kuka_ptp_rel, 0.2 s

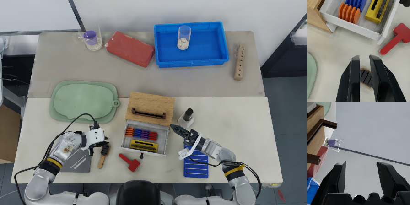R joints -30 -91 35 -11 -30 -34 -28, 287 -107 219, 52 86 0, -21 13 97, 38. L joints -74 98 -84 -13 -61 7 -52, 251 155 125, 18 -65 -74, -97 -24 -2, 11. Camera 56 -44 1085, 35 1 -94, 1 -100 -1

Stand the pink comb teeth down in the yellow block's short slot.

R: GRIP(39.0)
L: PTP_REL {A1 2.87, A2 2.19, A3 -2.05, A4 2.30, A5 -0.77, A6 -6.01, A7 0.32}
L: GRIP(10.3)
